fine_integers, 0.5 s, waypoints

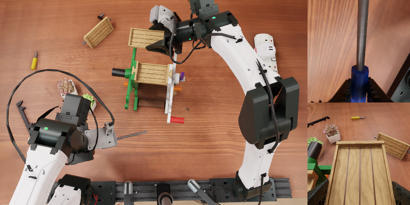R 437 22 202, 11 86 -50, 99 -13 -1, 62. L 136 224 124, 4 2 -100, -98 -21 -5, 14. Camera 27 19 880, 30 0 -95, -3 -100 -1
43739,2183,20173,-17030,-14852,-9779,6178,13589,22373,12350,-24082,19490,-295,1436

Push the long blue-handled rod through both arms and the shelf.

43726,2132,20041,-17084,-14857,-9762,2080,21720,25371,17366,-22582,21037,-1534,0
